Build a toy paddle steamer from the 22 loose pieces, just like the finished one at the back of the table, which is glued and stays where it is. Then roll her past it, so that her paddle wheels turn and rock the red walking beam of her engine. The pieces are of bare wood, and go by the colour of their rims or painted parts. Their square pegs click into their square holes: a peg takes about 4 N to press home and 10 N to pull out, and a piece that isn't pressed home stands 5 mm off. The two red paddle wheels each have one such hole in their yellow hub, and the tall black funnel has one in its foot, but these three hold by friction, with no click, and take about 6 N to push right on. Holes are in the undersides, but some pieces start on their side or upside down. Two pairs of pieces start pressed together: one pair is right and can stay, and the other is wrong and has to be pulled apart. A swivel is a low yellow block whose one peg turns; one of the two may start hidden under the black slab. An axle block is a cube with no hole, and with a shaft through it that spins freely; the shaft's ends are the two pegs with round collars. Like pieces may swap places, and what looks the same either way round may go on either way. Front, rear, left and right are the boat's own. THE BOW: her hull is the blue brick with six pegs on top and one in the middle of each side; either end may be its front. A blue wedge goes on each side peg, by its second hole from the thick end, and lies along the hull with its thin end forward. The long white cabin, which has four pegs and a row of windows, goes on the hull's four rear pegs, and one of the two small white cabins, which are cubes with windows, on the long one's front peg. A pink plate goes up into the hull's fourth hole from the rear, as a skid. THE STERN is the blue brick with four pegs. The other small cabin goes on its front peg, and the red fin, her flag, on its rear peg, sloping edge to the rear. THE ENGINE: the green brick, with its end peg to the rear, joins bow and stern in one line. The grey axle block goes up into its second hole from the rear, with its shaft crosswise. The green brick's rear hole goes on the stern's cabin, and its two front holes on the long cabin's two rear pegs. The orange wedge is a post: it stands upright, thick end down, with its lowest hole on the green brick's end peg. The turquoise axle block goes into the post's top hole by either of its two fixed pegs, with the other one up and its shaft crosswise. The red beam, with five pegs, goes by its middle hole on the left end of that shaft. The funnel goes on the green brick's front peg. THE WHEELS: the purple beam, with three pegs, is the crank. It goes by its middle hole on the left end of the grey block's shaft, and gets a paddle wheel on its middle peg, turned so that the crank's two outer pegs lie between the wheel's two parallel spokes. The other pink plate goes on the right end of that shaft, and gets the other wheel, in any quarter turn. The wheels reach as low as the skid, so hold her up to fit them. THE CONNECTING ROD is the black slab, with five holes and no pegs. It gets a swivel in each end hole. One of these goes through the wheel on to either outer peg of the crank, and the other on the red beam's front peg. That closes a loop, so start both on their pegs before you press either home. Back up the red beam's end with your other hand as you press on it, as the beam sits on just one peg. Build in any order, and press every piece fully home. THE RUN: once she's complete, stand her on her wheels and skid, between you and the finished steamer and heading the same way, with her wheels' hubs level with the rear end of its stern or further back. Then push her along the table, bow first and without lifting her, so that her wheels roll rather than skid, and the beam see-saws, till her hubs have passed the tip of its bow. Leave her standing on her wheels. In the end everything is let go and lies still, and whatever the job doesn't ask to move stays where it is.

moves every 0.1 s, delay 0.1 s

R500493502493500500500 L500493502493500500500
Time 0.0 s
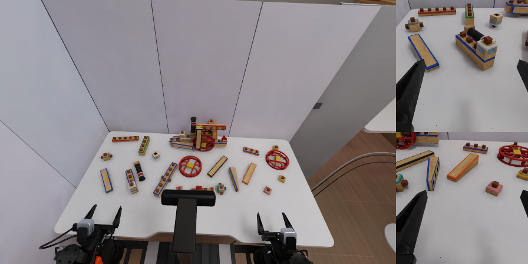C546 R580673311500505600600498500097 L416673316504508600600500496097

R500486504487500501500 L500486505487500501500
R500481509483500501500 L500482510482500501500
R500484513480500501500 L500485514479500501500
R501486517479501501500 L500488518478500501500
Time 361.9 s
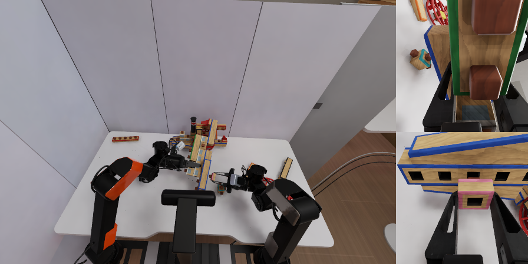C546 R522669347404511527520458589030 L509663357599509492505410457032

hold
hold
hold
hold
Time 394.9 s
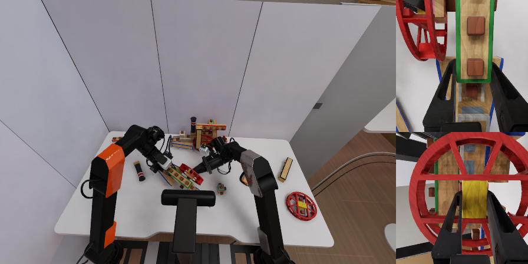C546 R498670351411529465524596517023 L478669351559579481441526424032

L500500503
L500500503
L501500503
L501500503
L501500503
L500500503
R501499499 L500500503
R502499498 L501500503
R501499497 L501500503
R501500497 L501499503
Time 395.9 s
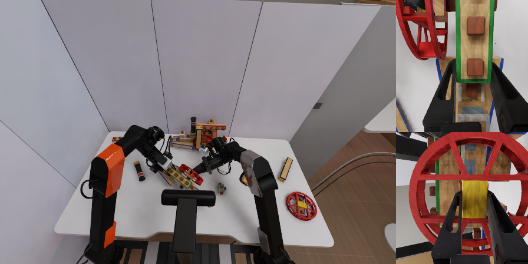C546 R498670351411528465524596517023 L478669351559579481441525424032

R501500498 L500500503
L500499503
L500499503
L500499503
L500499504
L500499503
L500499503
L500499503
L500499503
L500499503
L500500503
L500500503
L500499503
L500499504
L500499504
R500500498 L500499504
R500501497 L500499504
R499502496 L500499503
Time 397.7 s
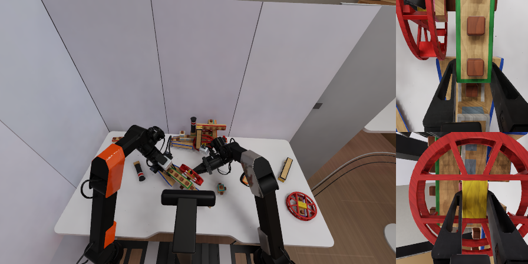C546 R498670350411528465523596518023 L478669350559579480440525424032

R498502495 L500500503
R498501495 L500500504
R498500496 L500499504
R498500496 L500498504
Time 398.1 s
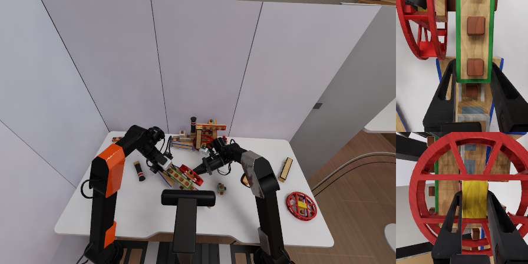C546 R498670350410529466524596518023 L478669350558579480440525424032

R498500496 L500498504
R498500496 L500498505
R498500496 L500499505
R498500496 L500499505
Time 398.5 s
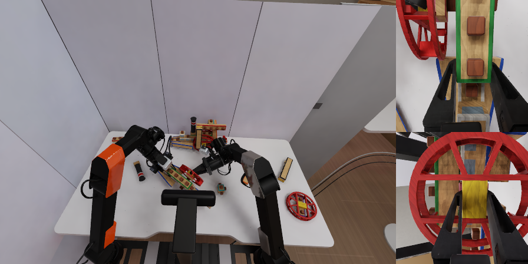C546 R498670350410529466524596518023 L478669350558579480440525424032

R498500496 L500499504
R498500496 L500499504
R498500496 L500499505
R499500497 L500499505
R499500497 L501499505
R499500497 L501499505
R500500499 L500499505
R501500500 L500499505
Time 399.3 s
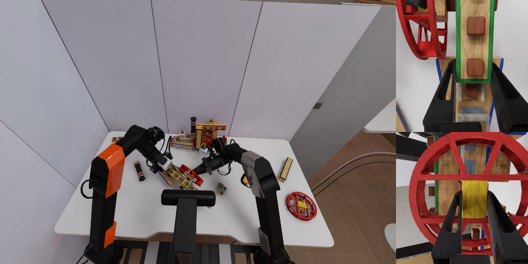C546 R498670350411529466524595518023 L478669350559579480440525424032

R501500502 L500499505
R502501504499501500490 L500499505
R502502503497502497490 L500500504
R501502502495502495490 L499500503
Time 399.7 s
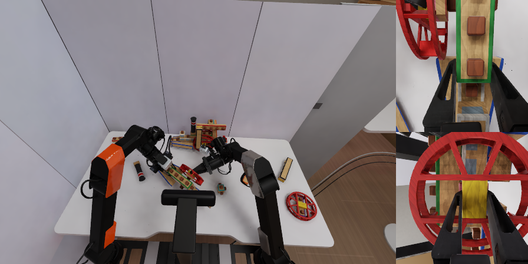C546 R498669351411530466525595517023 L478669351559579481441526424032

R501502501494502493490
R500502500493502493490
R500502500493502492490
R500502500493502492490
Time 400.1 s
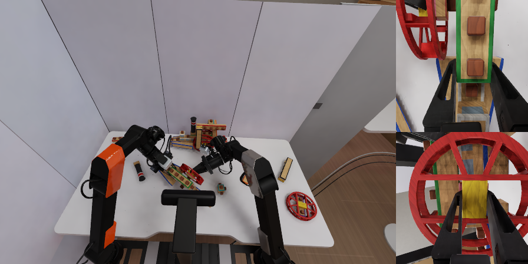C546 R498669351413536467534593510024 L478669351559578481441527424032

R500502499493502493490
R500502499493503493490
R500502499492502492490
R500502499493502492490
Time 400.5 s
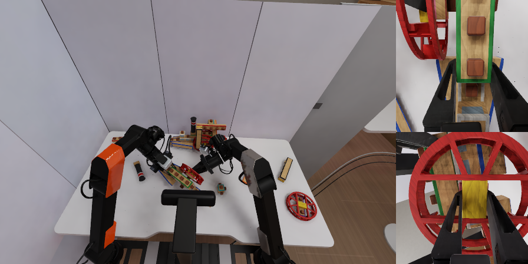C546 R498669351416542467544590501024 L478669351559578482441527424032

R499502499495501496490
R501502502 L498502497
R502501502 L498502497
R502501502 L499502497
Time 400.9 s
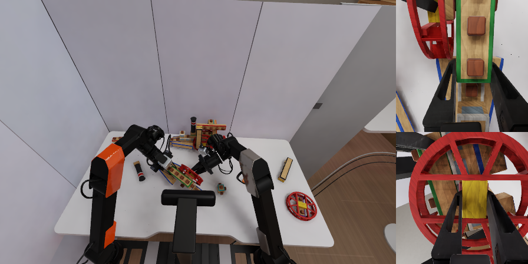C546 R497670350417543465547588498024 L478668352560578482441528424032

R503500502 L499501498
R503500503 L499501498
R503500503
R503500503
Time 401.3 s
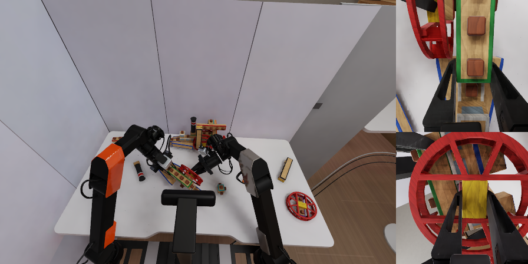C546 R497670350417543465547588497024 L478669352559578482441527424032

R502500502
hold
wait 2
R499501498 L501499501
R498502495499500500490 L502498503501500499490
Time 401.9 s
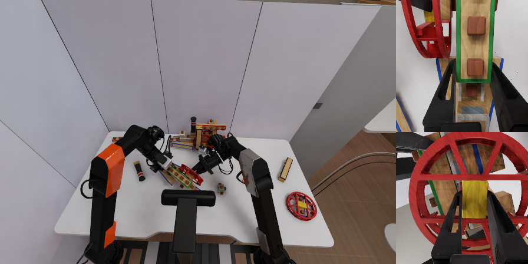C546 R498670350417543465547588496024 L478669352559579482441526424032

R496502492498500500490 L503498505502500498490
R495502490 L504497506503499497490
R494502488498498499490 L505496508504499497490
R493501486498497499490 L505495509504499497490
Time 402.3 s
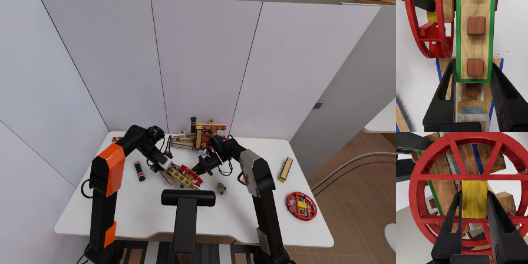C546 R497671350416542466547588494024 L478669352559578482441526423032

R492501485497497500490 L505494511505499497490
R491502482497497500490 L506494513506499496490
R492501483497497500490 L506494513506499496490
R492500483498496500490 L506493513506499496490
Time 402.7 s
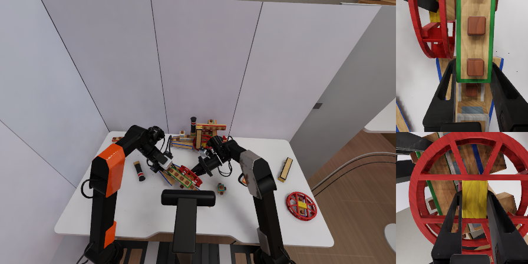C546 R497672349416542466546588493024 L478670352559579481441526423032

R492500484498496499490 L506493513506499496490
R492500484498496499490 L506493513506499496490
R492500485498495500490 L506493513506499496490
R492501485497495500490 L506493513506499496490
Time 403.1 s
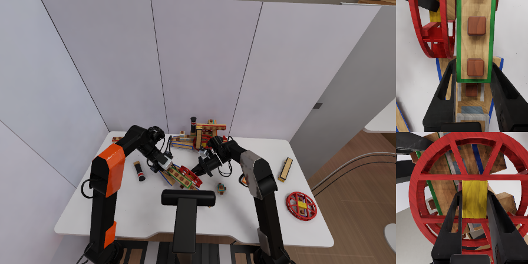C546 R497671349416542467547588494024 L478670351559579481441526423032

R493500488498497500490 L504495511505499497490
R495499491498497500490 L503497508504499498490
R496499492499497500490 L502497506503499498490
R497499495500498500490 L501498504502499499490
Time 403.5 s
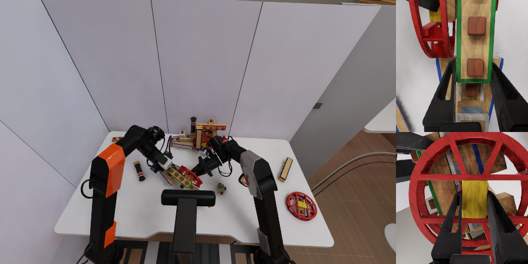C546 R497671349416542466547588494024 L478669351559579482441526424032

R498499498500499500490 L500500502501500500490
R499498500501500500490 L499501500500500501490
R498499500
hold
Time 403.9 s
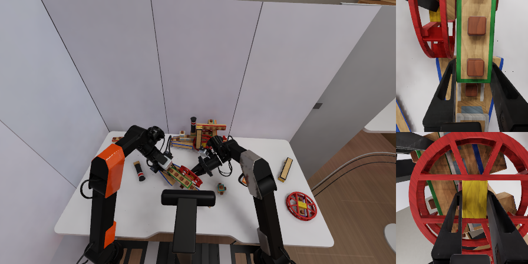C546 R497671349416542466547588494024 L478669351559579482441526424032

hold
hold
hold
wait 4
R499501500
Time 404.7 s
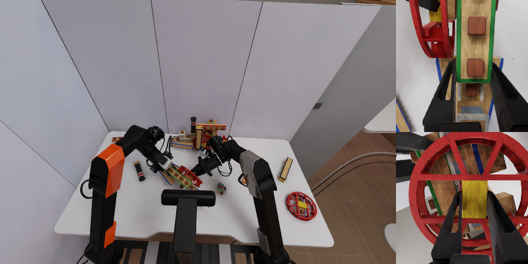C546 R497671349416543466547588495024 L478670351558579482441526424032

R499501500500500500523
R500500499500500500523
R499500499500500500519
R501500502 L501499497
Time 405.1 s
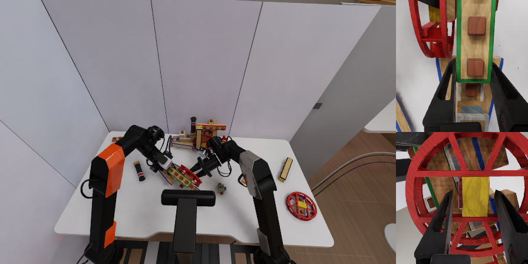C546 R496672348416543466547588494045 L478670352558579483441526423032

R501499503 L501499497
R501499503 L500499498
R501500502 L500499498
R501500502 L500500498
L500500498
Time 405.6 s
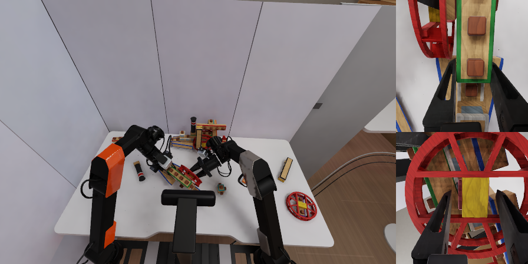C546 R496671348416543466547588494045 L478669352558579483441526423032

R511495505
R520491509
R531492509504501498500
R536497506509501497500
